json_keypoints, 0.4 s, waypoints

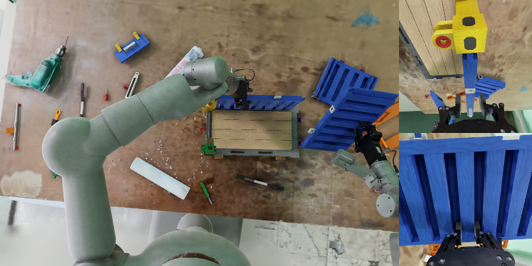R 467 -427 197, 82 19 -54, 57 -15 81, 21. L 504 -73 226, 6 -49 -87, 99 14 -1, 31. Camera 265 32 1150, 12 2 -99, 16 -99 0
{"right": {"points": [368.4, -450.2, 261.8, 455.1, -424.2, 180.4, 478.3, -430.4, 213.3]}, "left": {"points": [496.7, -14.4, 330.1, 528.9, -70.0, 225.6, 478.9, -76.9, 226.1]}}

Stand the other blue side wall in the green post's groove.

{"right": {"points": [377.6, -353.1, 261.4, 470.9, -285.2, 227.0, 479.9, -292.3, 243.4]}, "left": {"points": [496.7, -14.4, 330.0, 529.5, -70.0, 225.6, 478.4, -77.0, 226.0]}}
